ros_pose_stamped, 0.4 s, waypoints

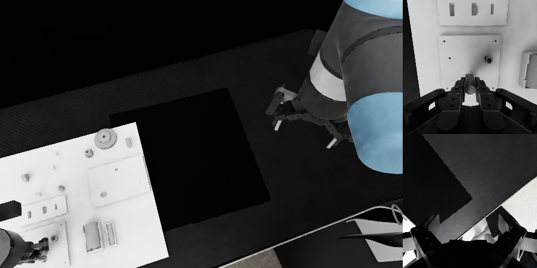R 323 -247 301, -3 0 -100, -66 -76 1, 85. L 324 335 65, 0 0 -100, -2 -100 0, 14. Camera 159 -1 775, 42 -14 -90, -32 -95 0
right_pose: {position: {x: 0.3234, y: -0.2466, z: 0.3015}, orientation: {x: 0.937, y: -0.350, z: -0.013, w: 0.003}}
right_gripper: {position: 0.0849}
left_pose: {position: {x: 0.3238, y: 0.3354, z: 0.0651}, orientation: {x: 1.000, y: -0.012, z: -0.001, w: 0.001}}
left_gripper: {position: 0.0143}

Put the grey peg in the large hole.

right_pose: {position: {x: 0.3233, y: -0.2466, z: 0.3014}, orientation: {x: 0.937, y: -0.350, z: -0.013, w: 0.003}}
left_pose: {position: {x: 0.3227, y: 0.3367, z: 0.0626}, orientation: {x: 1.000, y: -0.012, z: 0.000, w: 0.001}}
left_gripper: {position: 0.0000}
